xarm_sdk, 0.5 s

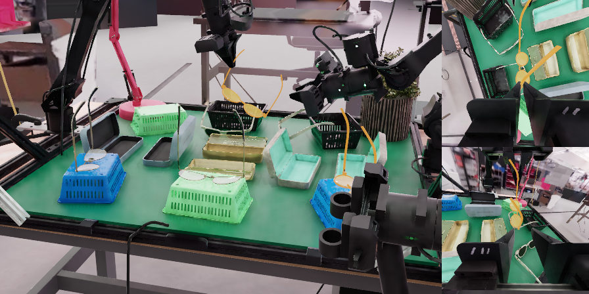R 68 -134 155, 36 89 -29, 93 -31 21, 30. L 103 36 211, 13 -26 -96, -95 25 -20, 4. Camera -1178 -266 485, 91 23 -35, 25 -97 0
right.set_servo_cartesian([67.5, -134.2, 154.7, 144.4, -69.1, 105.3])
right.set_gripper_position(321)
left.set_servo_cartesian([103.4, 35.8, 211.0, -168.4, -12.1, -107.4])
left.set_gripper_position(43)

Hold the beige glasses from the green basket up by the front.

right.set_servo_cartesian([67.3, -131.8, 153.9, 144.9, -69.3, 105.9])
right.set_gripper_position(325)
left.set_servo_cartesian([103.0, 30.0, 211.1, -168.2, -9.6, -110.0])
left.set_gripper_position(0)
